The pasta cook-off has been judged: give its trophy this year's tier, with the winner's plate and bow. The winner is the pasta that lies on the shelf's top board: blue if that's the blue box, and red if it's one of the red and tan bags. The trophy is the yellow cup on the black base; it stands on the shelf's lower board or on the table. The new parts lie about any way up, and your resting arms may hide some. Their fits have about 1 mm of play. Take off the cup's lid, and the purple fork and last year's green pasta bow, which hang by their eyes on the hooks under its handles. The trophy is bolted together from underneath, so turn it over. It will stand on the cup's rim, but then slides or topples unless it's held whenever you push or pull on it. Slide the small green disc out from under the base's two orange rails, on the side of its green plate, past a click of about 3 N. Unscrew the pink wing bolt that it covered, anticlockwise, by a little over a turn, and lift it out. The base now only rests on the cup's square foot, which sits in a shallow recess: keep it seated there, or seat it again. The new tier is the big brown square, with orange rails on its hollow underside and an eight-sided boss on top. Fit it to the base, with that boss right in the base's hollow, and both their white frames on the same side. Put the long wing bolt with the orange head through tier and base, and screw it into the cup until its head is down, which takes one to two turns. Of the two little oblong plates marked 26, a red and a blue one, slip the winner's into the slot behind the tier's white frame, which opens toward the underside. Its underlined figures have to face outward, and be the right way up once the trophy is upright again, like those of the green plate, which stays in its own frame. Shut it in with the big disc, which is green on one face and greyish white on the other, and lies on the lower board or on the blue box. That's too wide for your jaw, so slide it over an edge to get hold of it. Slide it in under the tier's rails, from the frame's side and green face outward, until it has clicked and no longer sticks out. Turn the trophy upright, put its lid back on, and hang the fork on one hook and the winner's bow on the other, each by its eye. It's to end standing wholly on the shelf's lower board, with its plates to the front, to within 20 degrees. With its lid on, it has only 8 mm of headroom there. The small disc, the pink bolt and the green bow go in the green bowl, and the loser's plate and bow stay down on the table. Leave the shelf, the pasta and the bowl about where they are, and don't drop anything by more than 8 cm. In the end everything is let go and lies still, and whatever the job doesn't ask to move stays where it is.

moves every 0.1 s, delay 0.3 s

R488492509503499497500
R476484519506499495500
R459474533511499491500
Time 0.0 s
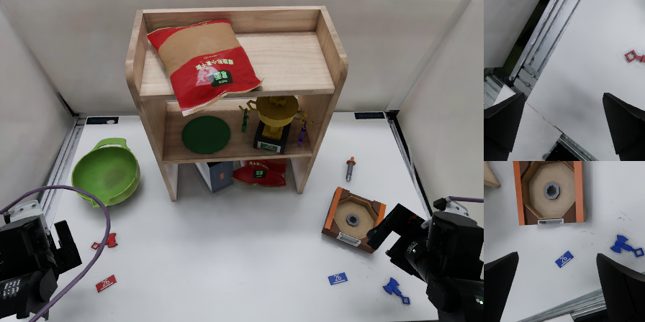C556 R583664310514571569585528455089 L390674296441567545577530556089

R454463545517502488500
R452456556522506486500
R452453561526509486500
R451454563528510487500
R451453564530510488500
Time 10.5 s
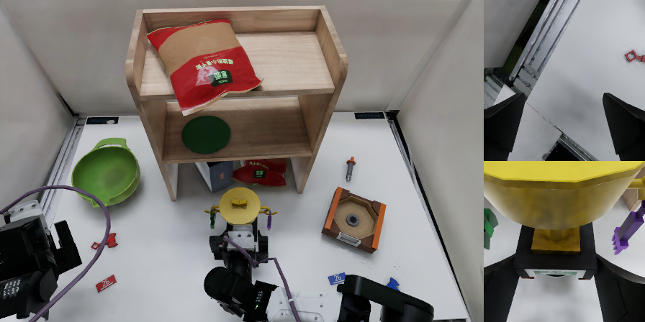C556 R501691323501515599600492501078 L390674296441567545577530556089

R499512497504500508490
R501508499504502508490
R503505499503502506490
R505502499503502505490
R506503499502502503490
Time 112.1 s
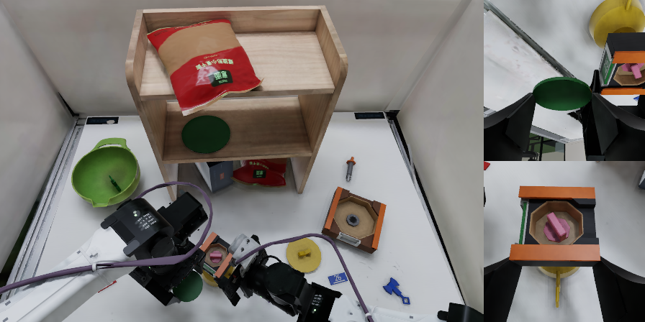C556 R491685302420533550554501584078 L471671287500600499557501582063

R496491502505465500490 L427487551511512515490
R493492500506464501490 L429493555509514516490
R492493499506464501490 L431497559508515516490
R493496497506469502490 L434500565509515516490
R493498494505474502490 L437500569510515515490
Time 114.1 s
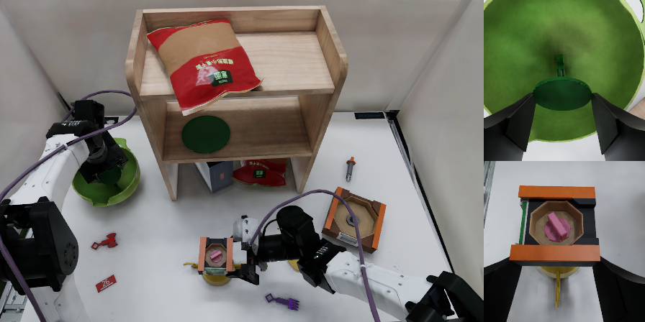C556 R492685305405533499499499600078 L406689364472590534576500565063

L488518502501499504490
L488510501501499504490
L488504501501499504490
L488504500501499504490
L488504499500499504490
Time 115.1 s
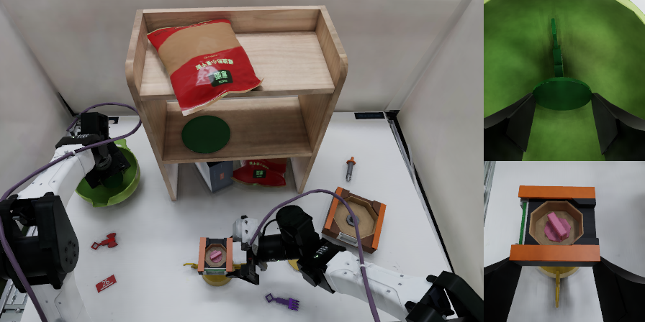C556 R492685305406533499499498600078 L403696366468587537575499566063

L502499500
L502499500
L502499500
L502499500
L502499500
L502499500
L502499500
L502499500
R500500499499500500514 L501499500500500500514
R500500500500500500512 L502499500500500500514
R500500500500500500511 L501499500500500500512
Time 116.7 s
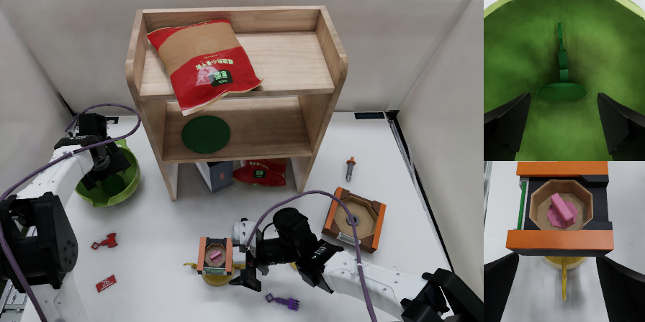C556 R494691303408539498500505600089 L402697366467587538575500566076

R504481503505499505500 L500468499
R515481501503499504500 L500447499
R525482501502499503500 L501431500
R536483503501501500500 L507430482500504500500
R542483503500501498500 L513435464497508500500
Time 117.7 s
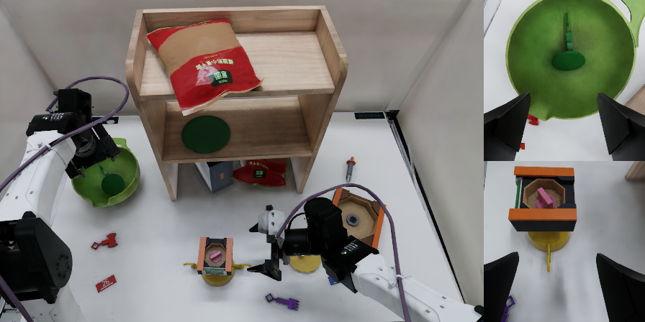C556 R509678312407536509508496600089 L406669356469587539580502560076

R576509537493510482500 L553497436487529499500
R578518531490508483500 L548500441487527499500
R579520528490507484500 L544501446488526499500
R581522525490507486500 L540501451488524499500
R581524522490506487500 L539503454488523500500
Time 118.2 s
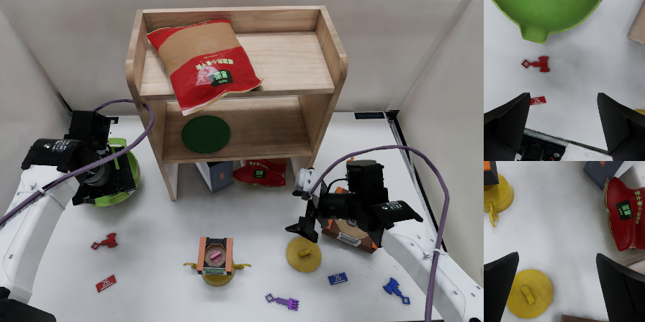C556 R535672334418551528527490596089 L427663331481591537595507530076

R578527517489505489500 L540504454488524500500
R575528515489503490500 L542505454488524501500
R566530510490502492500 L548506451486529501500
R559531508490501494500 L553507449485532501500
R545529504491501496500 L560511450483538502500
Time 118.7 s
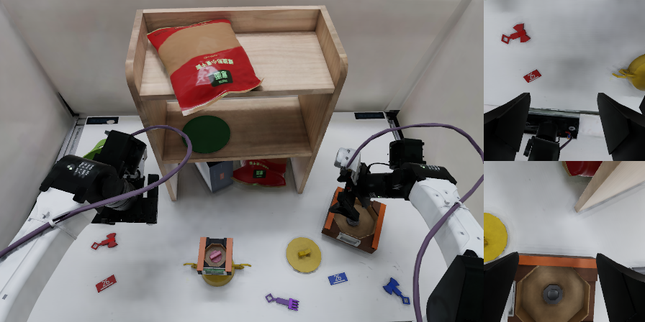C556 R564679347430563533537493593089 L441662317490594532600510502076

R535526504492500498500 L564514453482541503500
R520517499494499499500 L562518466482541504500
R509508496496499500500 L558518479484539503500
R503502494496499500500 L546515493487532502500
R501500494496499501500 L536513500489526501500
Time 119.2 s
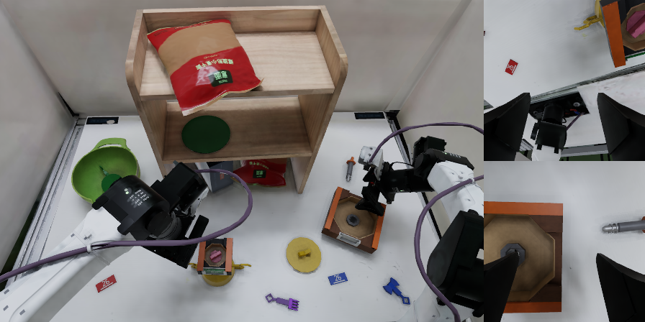C556 R584690354436570531541496591089 L464665301499598520589510456076

R501500494496500501500 L528511506491521500500
R501500494496500501500 L523510507492518500500
R501501495497500501500 L519509508493516500500
R501502496 L517509509493514500500
R501502497 L516509509494513500500
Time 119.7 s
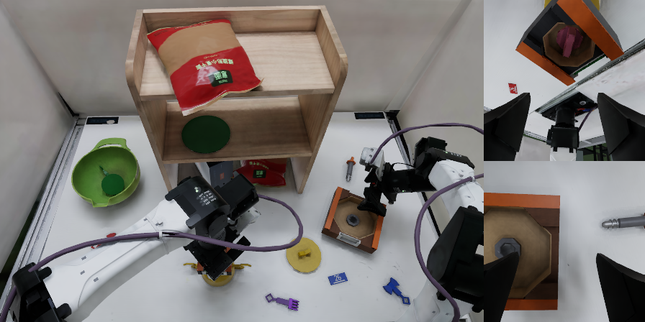C556 R585691354436571530539497592089 L481672301499600507567506426076

R501502499 L516509510494512499500
L511506505494509499500
L507503501495506499500
L504500496496504499500
L502499495496502499500
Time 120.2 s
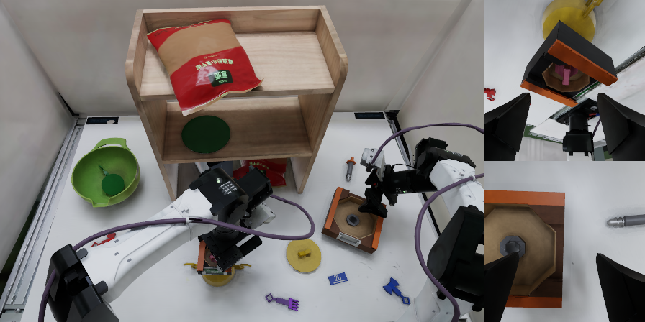C556 R585691352436571528539500592089 L486676306499600504557504418076

L502500495496502499500
L502499496496501499500
L503500496496501499500
L502500497
L501502498
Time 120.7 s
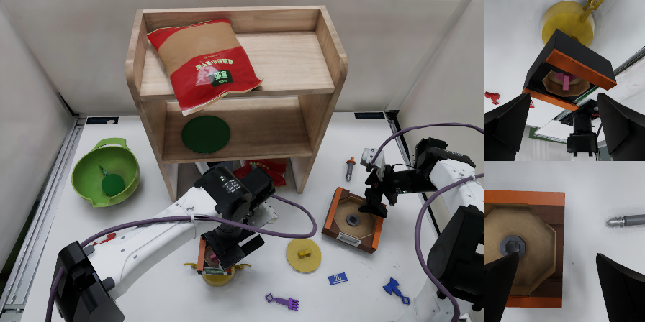C556 R585691352436571528539500592089 L487676306500600503554502416076

L499502499
hold
hold
hold
L499500501501500501460
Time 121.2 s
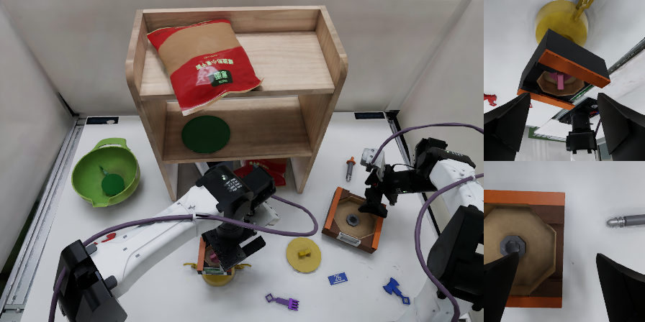C556 R585691352436571528539500592089 L488676305501600500554499416076

L499500501501500501460
L499500501501500500460
L499500501501500501481
L499500501501500501485
L499500501501500500494
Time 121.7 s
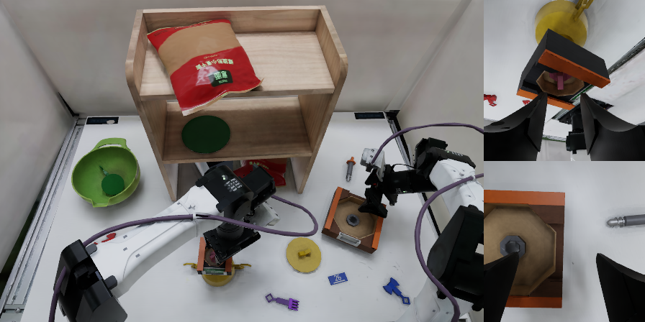C556 R585691352436571528539500592089 L488676305501600500554499416036

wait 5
L497502499
L494503499500501501500
L495503499
L496500500
L498503501
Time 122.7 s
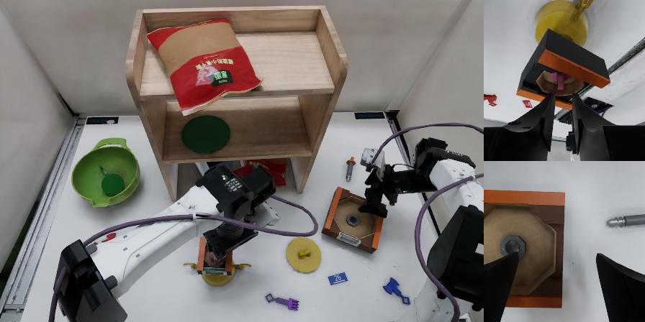C556 R585691352436571528539500592089 L487677305500600499554499416019

L498506501
L499508501
L500506502
L500505503502500498500
L500506502502500498500
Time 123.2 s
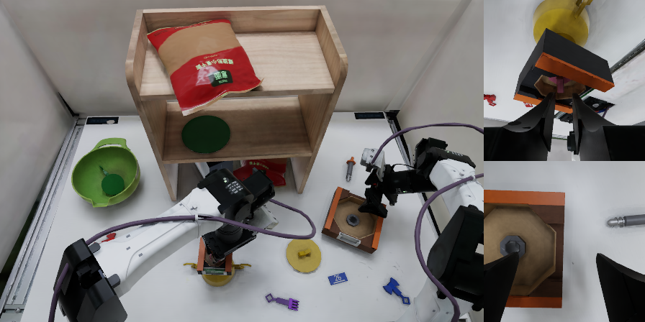C556 R585691352436571528539500592089 L486679304498600498553499415019

L500506502
L500503502
L501500502502500497500
L500498502502500498500
L499497501
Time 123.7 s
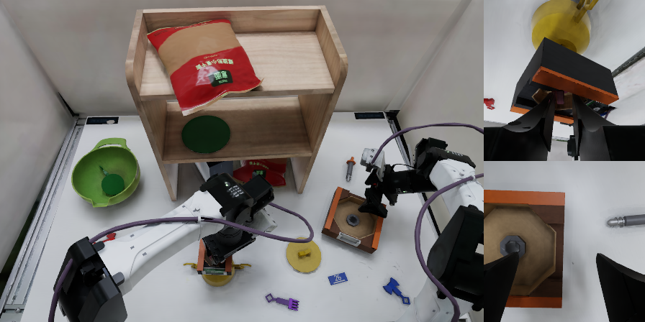C556 R585691352436571528539500592089 L486682304498600498553499415019

L499496501
L499496501
L499496501
L499497501
hold
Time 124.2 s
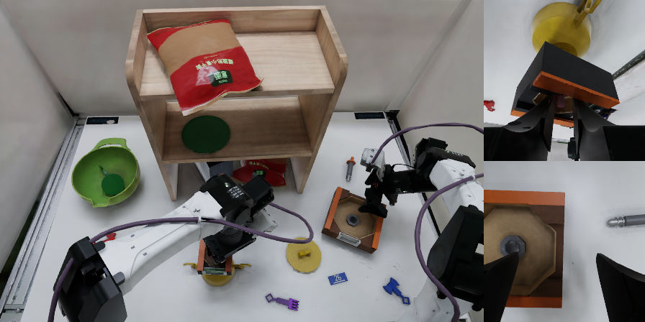C556 R585691352436571528539500592089 L487683305499600499553500415019

hold
hold
hold
R500500500500500500460 L500501500500500500481
R500500500500500500460 L500501500500500500481
R500500500500500500460 L500501500500500500488
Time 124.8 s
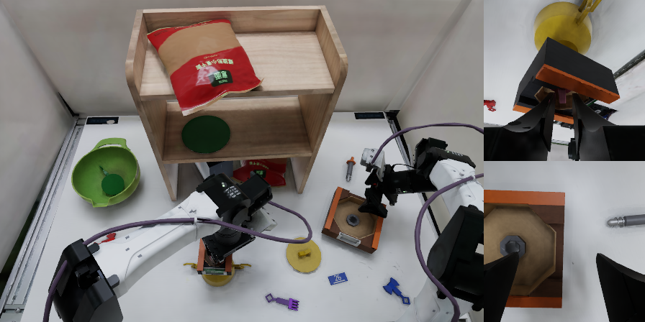C556 R585691352436571528539500592089 L486682305500600500553500415019

R500500500500500500481 L500501500500500500493
R500500500500500500486 L500501500500500500493
R500500500500500500495 L500501500500500500493
hold
hold
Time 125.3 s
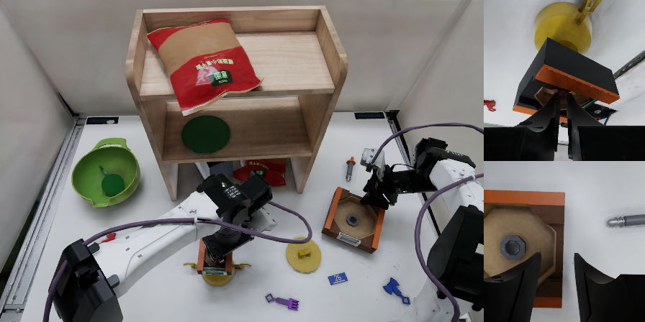C556 R585691352436571528539500592032 L486682305500600500553500415007

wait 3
R497508501500501501500 L500503500
R495517503 L500505500
R493521503 L500504500499492500493
R491523502 L500504500499484500493
R490522502 L500504500499469500493
R489522502 L499504500498455500493
R490518500497501502500 L499504499498446500493
